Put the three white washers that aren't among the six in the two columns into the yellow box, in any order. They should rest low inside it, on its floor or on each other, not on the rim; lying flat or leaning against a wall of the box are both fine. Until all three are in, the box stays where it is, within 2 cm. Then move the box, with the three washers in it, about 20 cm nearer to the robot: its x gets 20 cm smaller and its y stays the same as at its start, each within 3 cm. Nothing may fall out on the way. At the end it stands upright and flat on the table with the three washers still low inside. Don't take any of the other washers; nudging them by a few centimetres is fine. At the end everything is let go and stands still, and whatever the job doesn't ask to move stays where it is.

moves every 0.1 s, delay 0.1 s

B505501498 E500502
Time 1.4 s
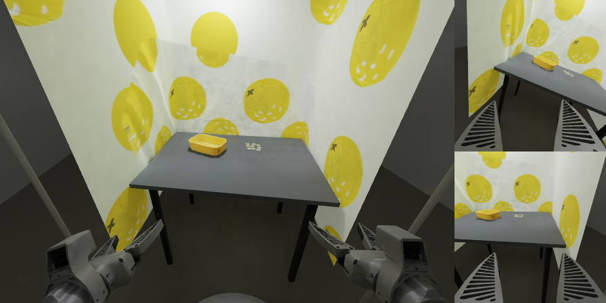C528 R579603343501533594600502498119e555568177 L443610338499540591595471513119e464566175 E500527

B510502498
B515503499
B519504499
B520505498
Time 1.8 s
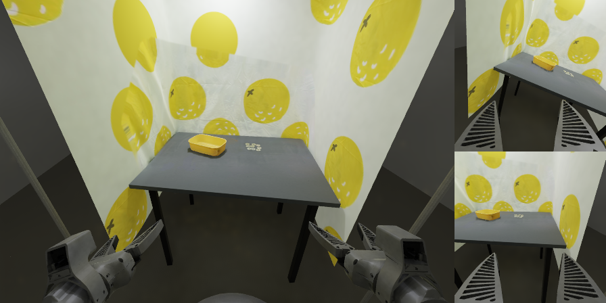C528 R579603343501533594600502498119e555568178 L443610338499540591595471513119e464566175 E500527

B521506498
B521507498
B521507498
B521507498
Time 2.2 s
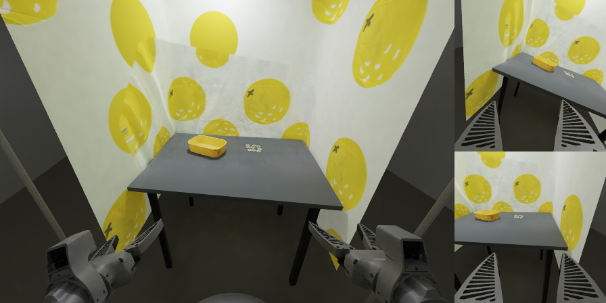C528 R575600339502533594600502497119e548565174 L438607336501540592595471512119e457563173 E500527

B521506498
B521506498
B521506498
B521506498
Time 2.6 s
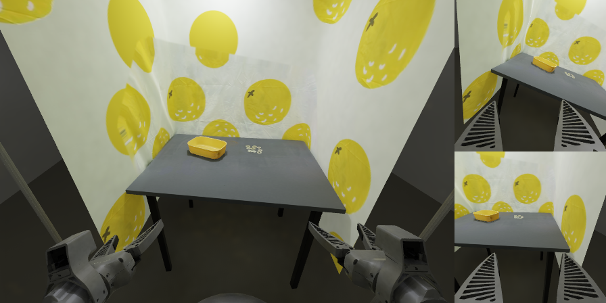C528 R575603345501533594600502498119e550568179 L438610340499540591595471513119e459567177 E500527

B521506498
B521506498
B521506498
B521507498
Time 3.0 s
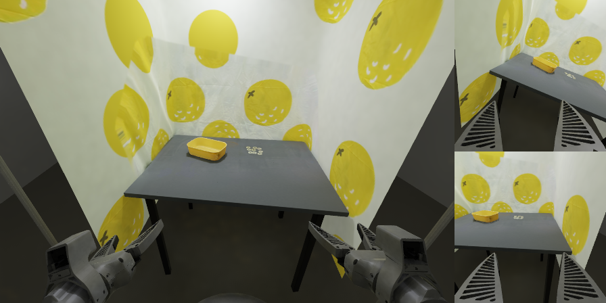C528 R575601343501534594600502499119e550566177 L438608338499540591595471514119e459564175 E500527

B521507498
B522507498
B522506498
B522506498
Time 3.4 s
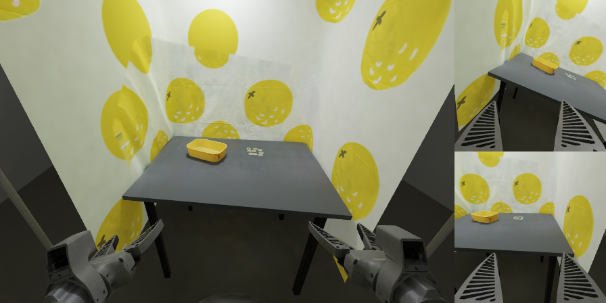C527 R576599340501534594600502498119e550564174 L439606335500540591595471513119e459562172 E500527

B521506498
B521506498
B521506498
B521507498
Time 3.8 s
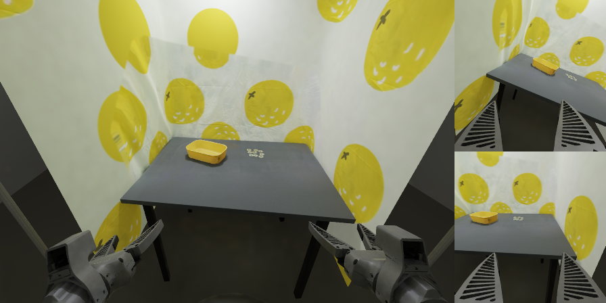C528 R576600339501533594600502498119e550565174 L439607335500540591595471513119e459563172 E500527

B521507498
B521507498
B521506498
B521506498
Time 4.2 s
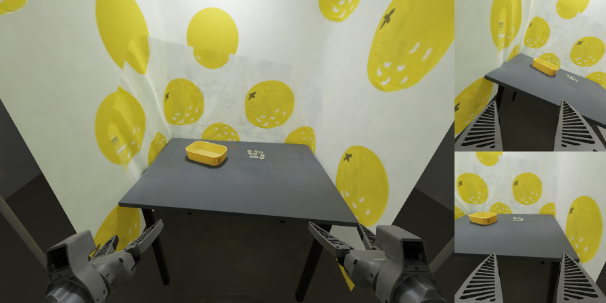C528 R574600341502533594600502497119e548564176 L438607338500540591595471512119e457563175 E500527

B521506498
B521506498
B521506498
B521506498
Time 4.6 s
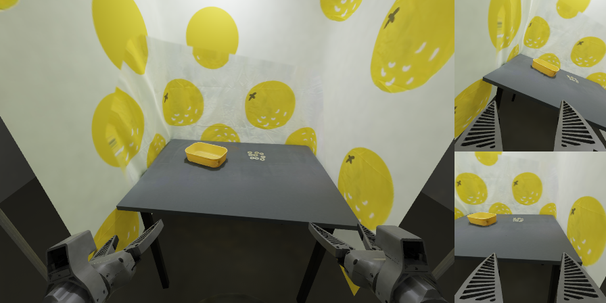C528 R574598342501533594600502498119e548563176 L438605338500540591595471513119e457561175 E500527

B521507498
B521507498
B522507498
B522506498
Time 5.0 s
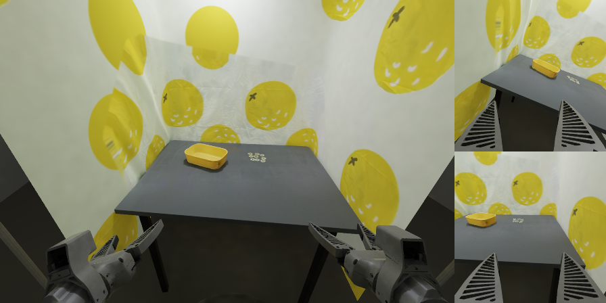C528 R575602340501533594600502498119e550567175 L439609336499540591595471513119e459565173 E500527

B522506498
B521506498
B521506498
B521507498
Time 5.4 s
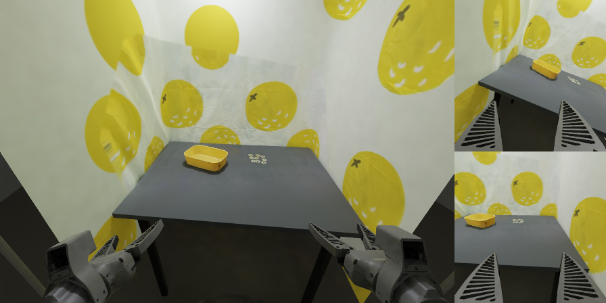C528 R575602338501533594600502498119e549567173 L438609334500540591595471513119e458565171 E500527

B521507498
B521507498
B521506498
B521506498
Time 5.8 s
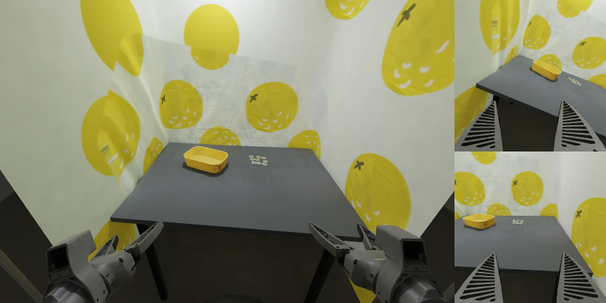C527 R574598342502533594600502497119e547563176 L437605338500540591595471513119e456561175 E500527

B521506498
B521506498
B521506498
B521506498
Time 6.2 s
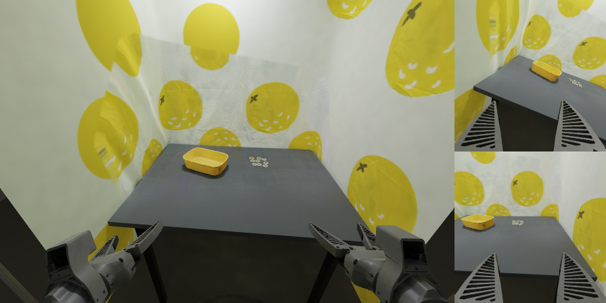C528 R575601341501533594600502498119e550566176 L438608337500540591595471513119e459564174 E500527

B521507498
B521507498
B521507498
B521506498
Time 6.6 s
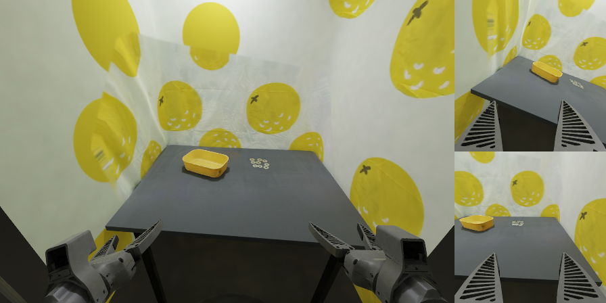C528 R575601342502533594600502497119e548566177 L438608339501540591595471512119e457564176 E500527

B521506498
B521506498
B521506498
B521507498
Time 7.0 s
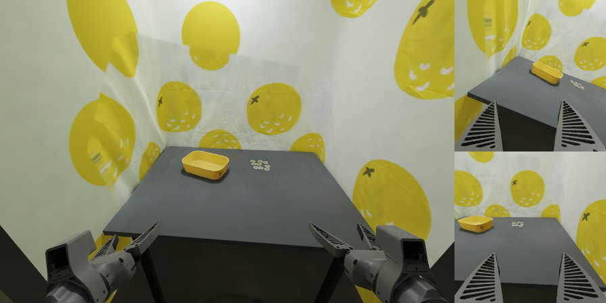C527 R577602341501533594600502498119e552566176 L441609337500540591595471513119e461565174 E500527

B521507498
B522507498
B522506498
B522506498
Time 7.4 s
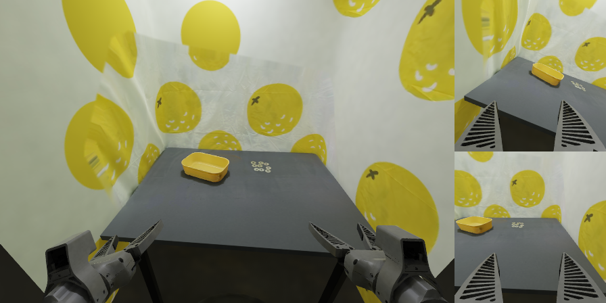C528 R571600344502533594600502497119e545564179 L435606341500540591595471512119e454563177 E500527

B521506498
B521506498
B521506498
B521506498
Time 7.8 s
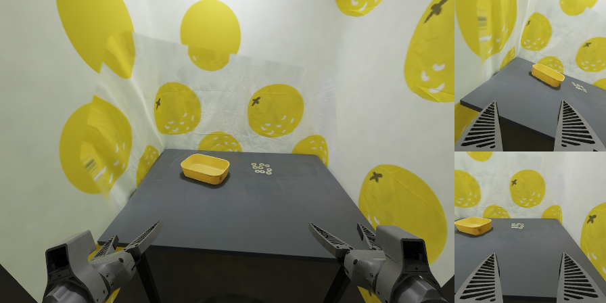C528 R574603337502533594600502497119e548568172 L437610333500540591595471513119e457566170 E500527

B521507498
B521507498
B521507498
B521507498
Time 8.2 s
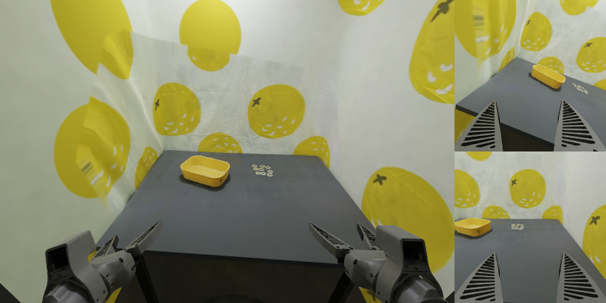C528 R575600342501534594600502498119e550564177 L439607338499540591595471513119e459563175 E500527

B521506498
B521506498
B521506498
B521506498
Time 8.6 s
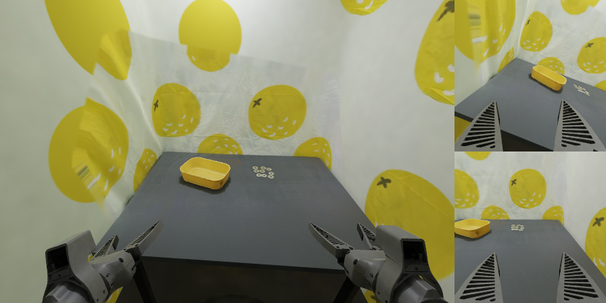C528 R572600339502533594600502497119e546565174 L436607336500540591595471512119e455563173 E500527

B521506498
B521507498
B521507498
B521507498
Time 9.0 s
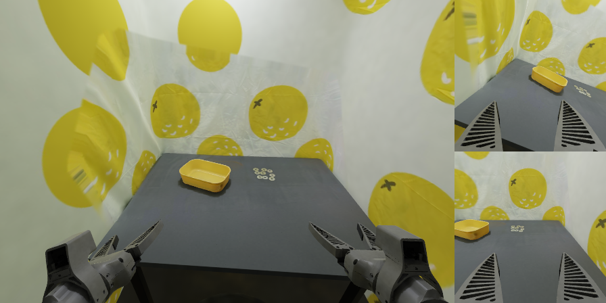C529 R571600337501534594600502498119e546565172 L435607333500540591595471513119e455563170 E500527

B521506498
B521506498
B521506498
B521506498
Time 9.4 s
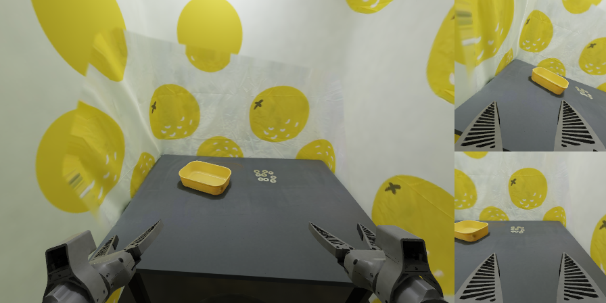C528 R573598341501534594600502498119e547563175 L436605336500540591595471513119e456561173 E500527

B521507498
B521507498
B521507498
B521506498
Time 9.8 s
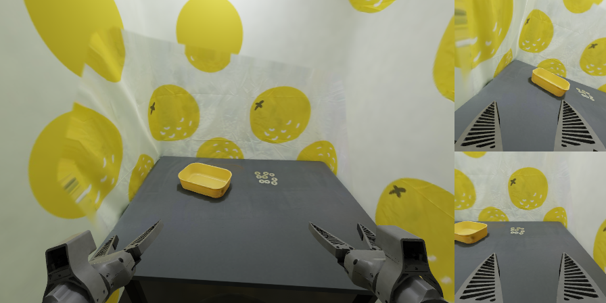C528 R574600339503534594600502496119e544565175 L437607338502540591595471511119e453563175 E500527

B521506498
B521506498
B521506498
B521507498
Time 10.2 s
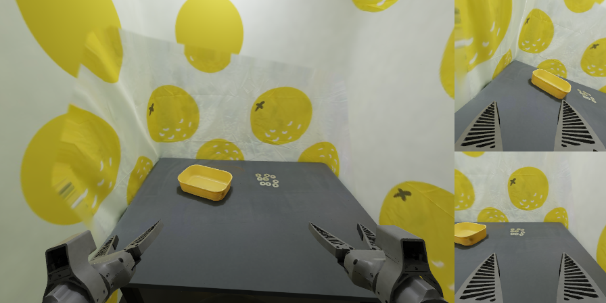C527 R572598342500534594600502499119e549563176 L435605336499540591595471514119e457561173 E500527

B521507498
B521507498
B521506498
B522506498
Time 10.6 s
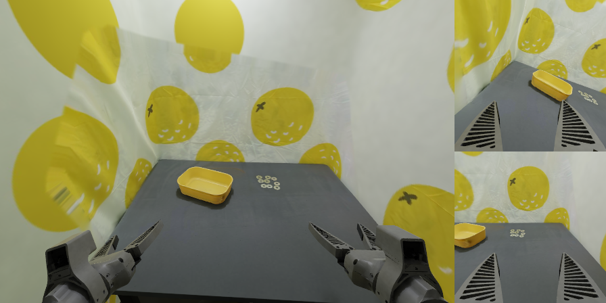C528 R574602343501534594600502498119e549567177 L438609339500540591595471513119e458565175 E500527

B521506498
B521506498
B521507498
B521507498
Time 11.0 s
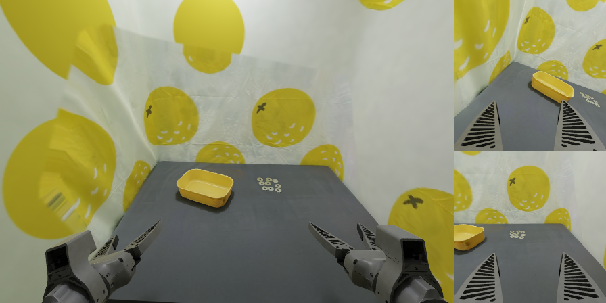C527 R573599341501534594600502498119e548564176 L436606336499540591595471513119e457562173 E500527

B521507498
B521506498
B521506498
B521506498
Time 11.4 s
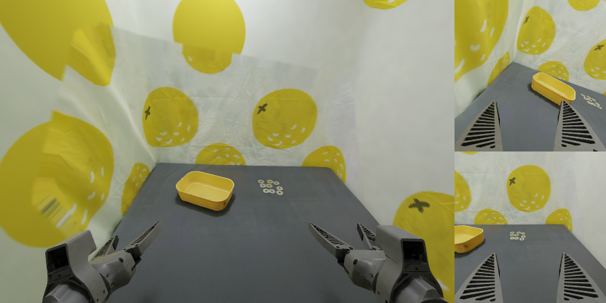C528 R578599342501534594600502498119e552563176 L441605338500540591595471513119e461562175 E500527

B521506498
B521507498
B521507498
B521507498
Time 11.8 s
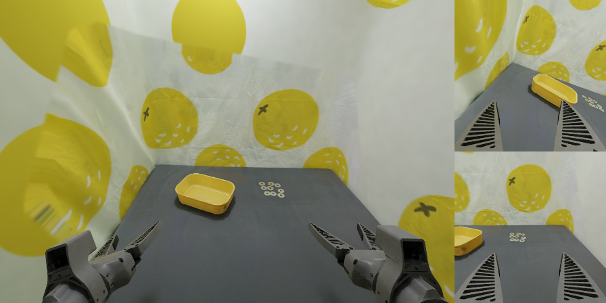C528 R577603340500534594600502499119e554567174 L441609334499540591595471514119e463566171 E500527

B521506498
B521506498
B521506498
B517505499
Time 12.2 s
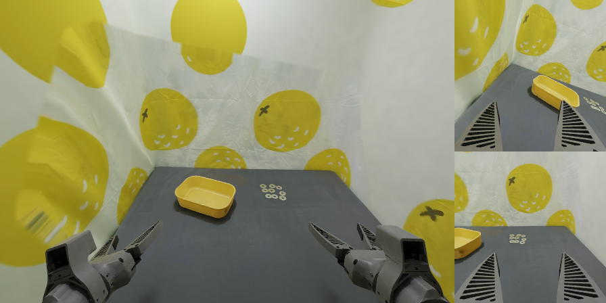C528 R574598344501534594600502498119e548563178 L437605340500540591595471513119e457561177 E500527

B512504499
B507503499
hold
hold
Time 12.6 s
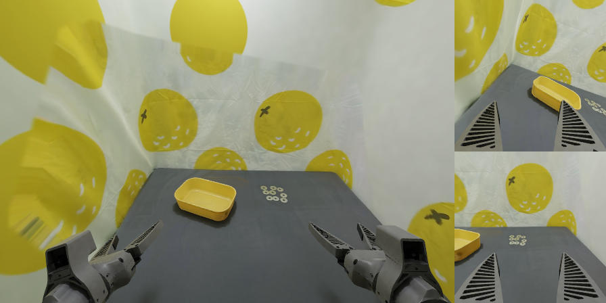C528 R578595342502534594600502497119e552561177 L442602339500540591595471513119e461558175 E500527

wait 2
R499505509499498500500
R498509518497496500500
R495512528497494500487
R494512534497493500487
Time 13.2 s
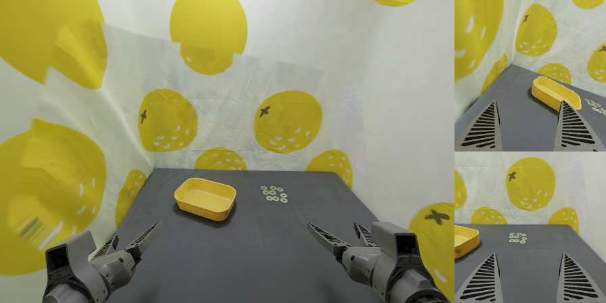C528 R579598345500536593600502499119e554566180 L442602338500540591595471513119e461558175 E500527

R494512535497492500495
R494511535497492500493
R494512536497493500492
R494513536496493500500
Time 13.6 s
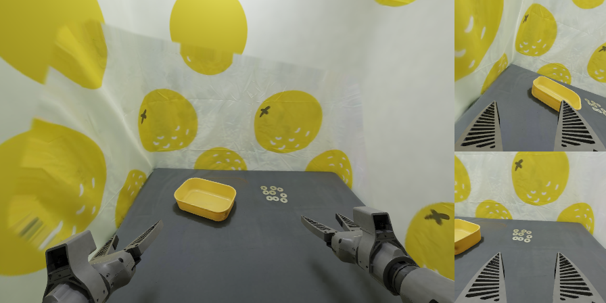C528 R577604357492541591600502508102e563586198 L442602338500540591595471513119e461558175 E500527

R495513536496492500492e531526553
R496512536497492499491e532520551
R497512535497492498500
R495513535496492499492
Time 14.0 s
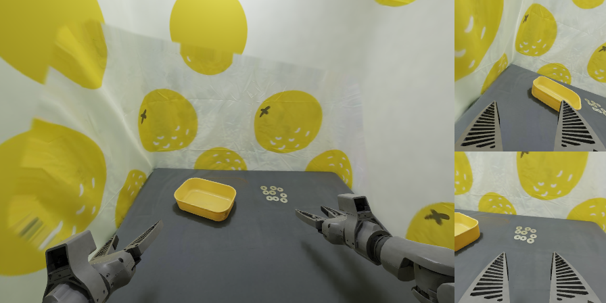C528 R576612373483547586598502519086e575597220 L442602338500540591595471513119e461558175 E500527

R492514535496492499491
R493513535496493499500
R494513534496493499492
R495513535496492499491
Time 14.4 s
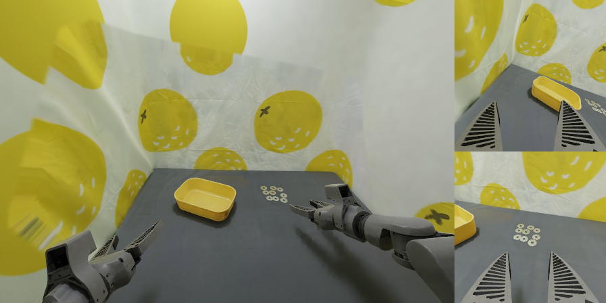C528 R574619386476553581596501528075e584599238 L442602338500540591595471513119e461558175 E500527

R495513534496492499500
R496510533497493499492
R495507528498494499492
R496505523499495499500
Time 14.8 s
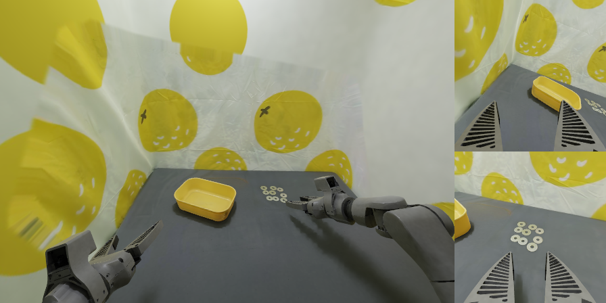C528 R572625398470558575593502536061e591597253 L442602338500540591595471513119e461558175 E500527

R497504519499496499500
R497504515499497500500
R498501510
R498501508500498500500e508495509
